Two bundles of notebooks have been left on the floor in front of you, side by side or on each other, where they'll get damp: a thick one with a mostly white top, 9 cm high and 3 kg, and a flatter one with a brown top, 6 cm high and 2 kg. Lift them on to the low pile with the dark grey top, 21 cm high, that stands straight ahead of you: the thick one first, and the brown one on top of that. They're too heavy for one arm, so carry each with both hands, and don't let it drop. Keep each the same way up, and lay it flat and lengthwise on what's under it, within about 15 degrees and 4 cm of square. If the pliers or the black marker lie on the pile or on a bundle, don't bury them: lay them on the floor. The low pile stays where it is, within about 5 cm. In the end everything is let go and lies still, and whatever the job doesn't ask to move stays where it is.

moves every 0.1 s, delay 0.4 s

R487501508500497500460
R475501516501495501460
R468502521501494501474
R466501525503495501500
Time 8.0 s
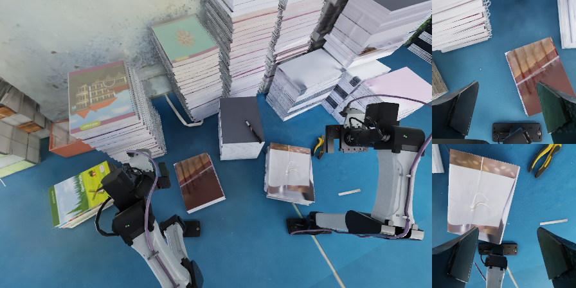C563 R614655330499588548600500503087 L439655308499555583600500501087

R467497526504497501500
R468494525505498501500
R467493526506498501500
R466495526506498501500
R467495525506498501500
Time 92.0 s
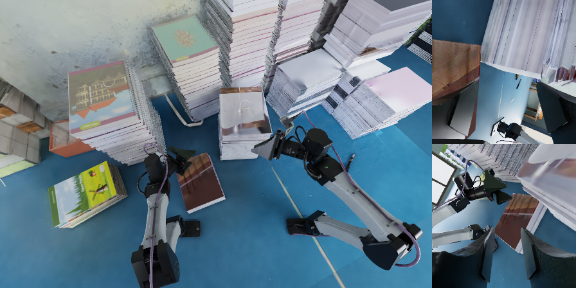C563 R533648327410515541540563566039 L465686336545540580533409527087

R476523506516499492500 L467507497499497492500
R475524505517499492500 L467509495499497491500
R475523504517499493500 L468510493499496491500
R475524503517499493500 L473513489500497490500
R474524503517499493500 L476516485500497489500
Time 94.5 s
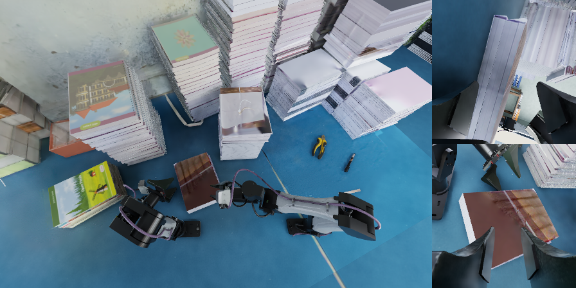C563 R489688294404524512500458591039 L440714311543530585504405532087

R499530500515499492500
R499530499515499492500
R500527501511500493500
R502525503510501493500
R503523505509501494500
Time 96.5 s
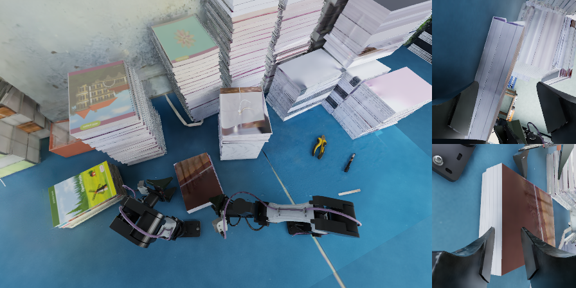C563 R488708284408538508475427564039 L440713312542530586500406533087

hold
hold
hold
hold
R494500504501501500500
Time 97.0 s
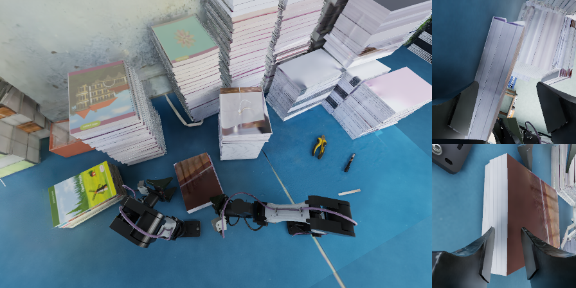C563 R489711285409541510474427564039 L440713312542530586500406533087

R489500506502502501500
R487498507503502501500
R486494509502501503500
R487491509502501504500
R488493510502501503500
R488494510502500503500
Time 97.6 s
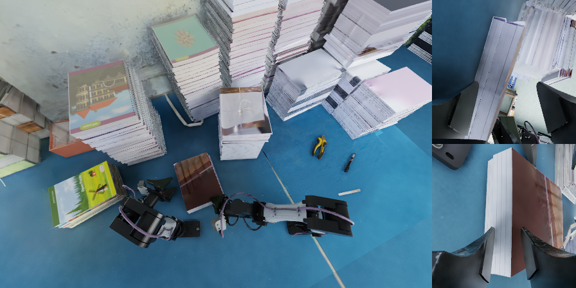C563 R489714286411543511473428564039 L440713312542530586500406533087

R489496512502501503500
R490498515502501503500
R490499517501502502500
R492499517501502502500
R493499517501503501500
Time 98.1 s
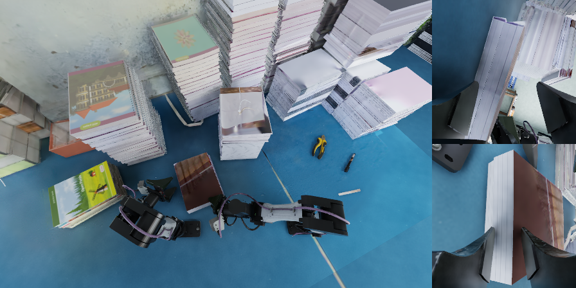C563 R487715286410542510473427563039 L440713312542530586500406533087

R494499517501503501500
R494499518501504501500
R494499518501504501500
R494499518501504501500
R494499518501504501500
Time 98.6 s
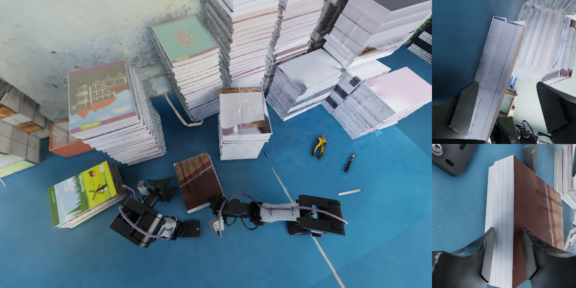C563 R486715285409541509473427563039 L440713312542530586500406533087

R494499518501504501500
R494499518501504501500
R494499518501504500500
R494499518501504500500
R494499518501504501500
R494499518501504501500
R494499518501504501461
R494499518501504500461
R495500518502504500465
R500500500500500500473
R500500500500500500491
R501504500
R501503500
R502504501
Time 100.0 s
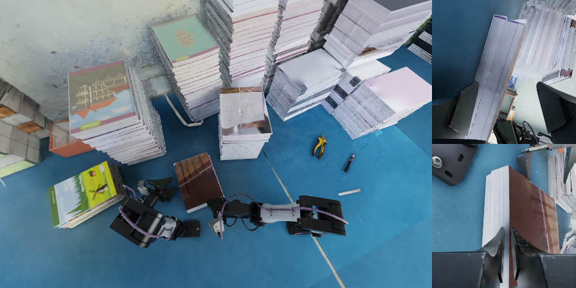C563 R484712284407536507476425562005 L440713312542530586500406533087

R498500496499503495540
R494496491499507492540
R487502493501507494540
R481506493503505498525
R481517500504504499520
R482521504504503500508
R483505504504502503500
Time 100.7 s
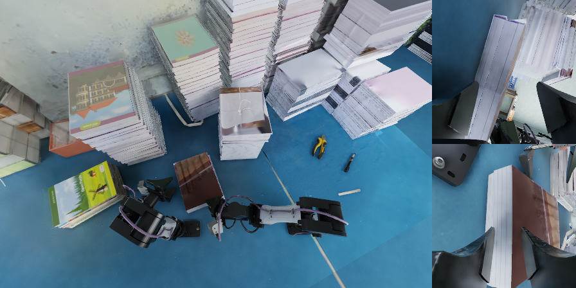C563 R483712282408539510475425561042 L440713312542530586500406533087

R483500506503501503500
R485502507502501502500
R487503506
R489503507
R492503508
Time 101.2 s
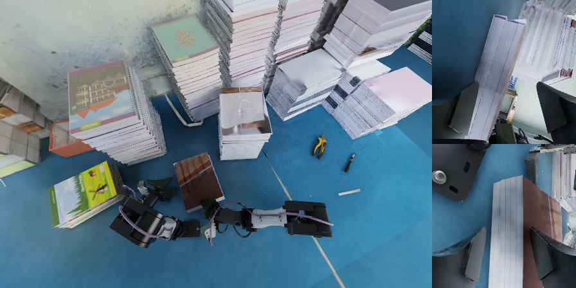C563 R477718281409539514476422558065 L440713312542530586500406533087

R492503508
R493503510
R494503512
R494503513
R495503509
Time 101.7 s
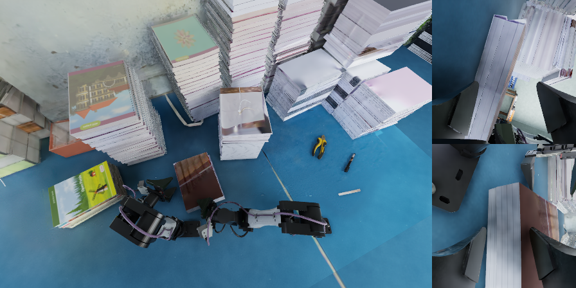C563 R473718282408536516478420557065 L440713312542530586500406533087

R495503509
R496503509
R496503509
R496503509
R496503509
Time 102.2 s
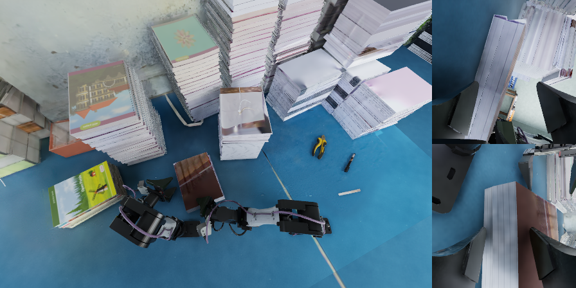C563 R473718283408536516479420557065 L440713312542530586500406533087

R496503509
R496503509
R496503509
R496503509
R496503509
R496503509
R496503509
R496503509499500498460
R496503509499500498460
R496503509499500498460
R496503510499500498460
R496503509499500498460
R496503509
R496503510
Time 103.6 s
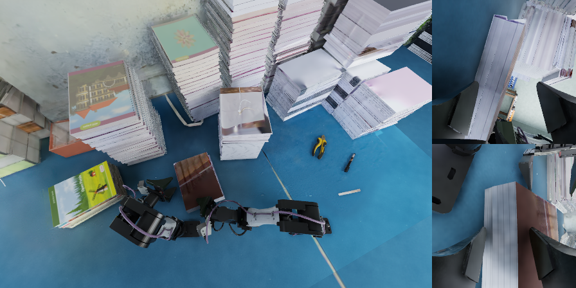C563 R473718283408536516479420557064 L440713312542530586500406533087

R496503509
R496503509
R496503510
R496503509
R496503509
R496503509
R496503510
R496503509
R496503509
R496503510
R496503509
R496497509
R497491508
R497485507
R498479507
R498481507500500498460
R499486509501501498460
R499487509501501498460
R499487509501501498460
R499487509501501498460
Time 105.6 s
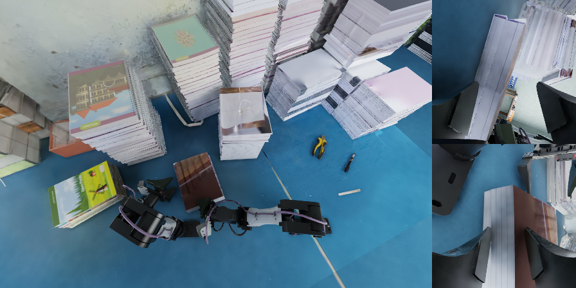C563 R472717283408537514478421557049 L440713312542530586500406533087

R499487509
R499487509
R499487509
R499487509
R499487509
R499487509
R499487509
R499487509
R498483511500501498490
R498479512498501498490
R497475514497501497490
R497471515496501498490
R496467517496501499490
R496463518495501500490
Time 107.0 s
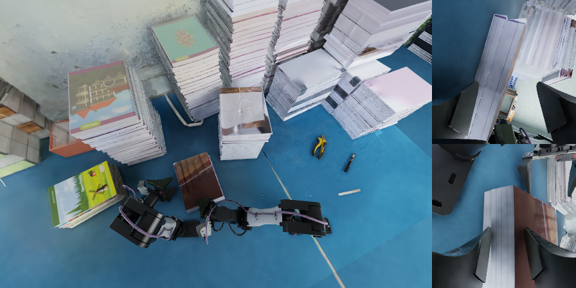C563 R472717282408537514477421557048 L440713312542530586500406533087

R495459519494501502490
R494456520494502503490
R493452522494503504490
R492449523495503506490
R491446524495503507490
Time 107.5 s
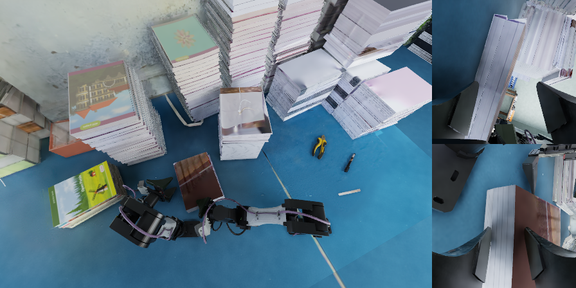C563 R473717282411544513471425559049 L440713312542530586500406533087

R490442526495504508490
R489439527496504509490
R488436529496505510490
R489439529499506512460
R492451533503507510487
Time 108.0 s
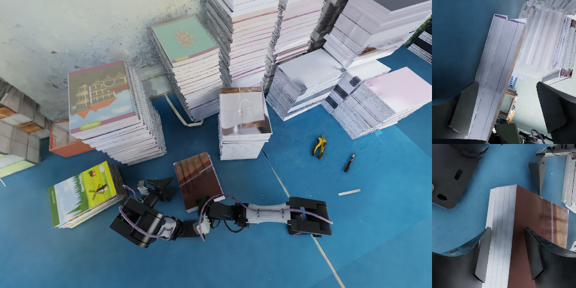C563 R473716282415552508464431563049 L440713312542530586500406533087

R491455535505508512500
R491458536506509512500
R491461536506509512500
R491461536506509512500
R491461536506509512500
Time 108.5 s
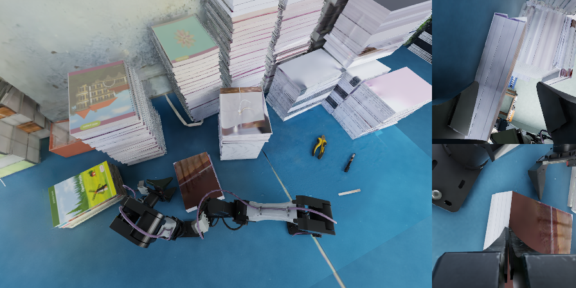C563 R472712281416554500461438568000 L440713312542530586500406533087

R491461536506509512500
R491461536506509512500
R491461536506509512500
R491461536506509512500
R491461536506509512500
R491461536506509512500
R491461536506509512500
R491461536506509512500
R491461536506509512500
R491461536506509512500
R491461536506509512500
R500500500500500500500
hold
R500499502
R500499503
R501499501502503504540
R502500500503506507540
R503502498504507510540
R501499496504508512514
R498496494507506512509
R497495495510504511500
R498497497510503509500
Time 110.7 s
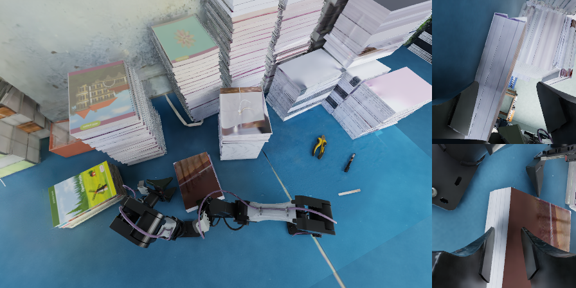C563 R473713282414552504465435568042 L440713312542530586500406533087

R500500500513502508500
R500501501516501508500
R499500502518500508500
R499499501518500507500
R498494501513500506500
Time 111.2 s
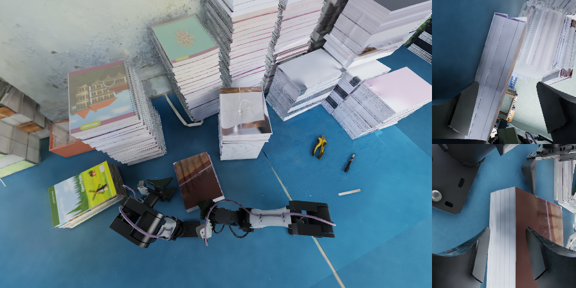C563 R474714279410541513475426562053 L440713312542530586500406533087

R498491501509500505500
R498491500505500504500
R499495499503500502500
hold
R501501498
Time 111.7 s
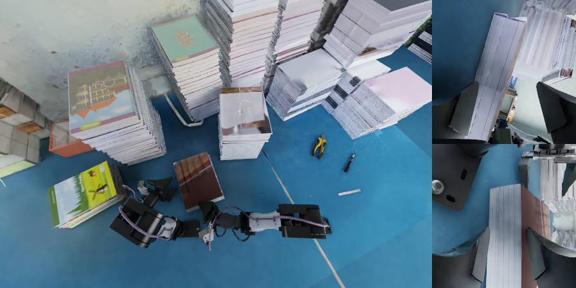C563 R475717280408533520480415549053 L440713312542530586500406533087

R501502498
R501502498
R500502499
hold
hold
